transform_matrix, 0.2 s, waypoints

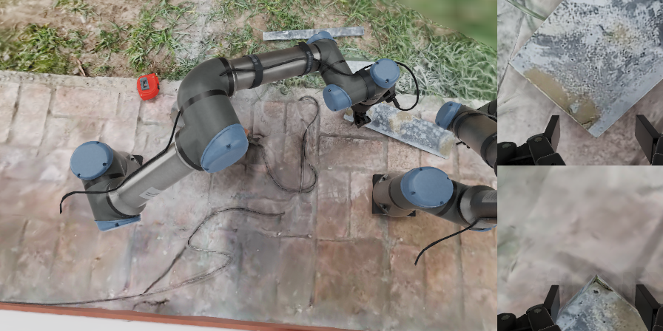R 236 -685 22, 0 0 -100, -89 -45 0, 70. L 272 -308 34, 0 0 -100, -89 -46 0, 70. Camera -171 22 1122, 21 1 -98, 8 -100 1
right matrix: 0.454 -0.891 0.001 0.236 -0.891 -0.454 0.001 -0.685 -0.001 -0.001 -1.000 0.022; gripper: 0.070
left matrix: 0.456 -0.890 0.000 0.272 -0.890 -0.456 -0.002 -0.308 0.002 0.001 -1.000 0.034; gripper: 0.070

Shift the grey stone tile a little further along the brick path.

right matrix: 0.453 -0.892 -0.003 0.234 -0.892 -0.453 0.004 -0.685 -0.004 0.001 -1.000 0.016
left matrix: 0.454 -0.891 -0.002 0.272 -0.891 -0.454 0.002 -0.307 -0.003 0.001 -1.000 0.025
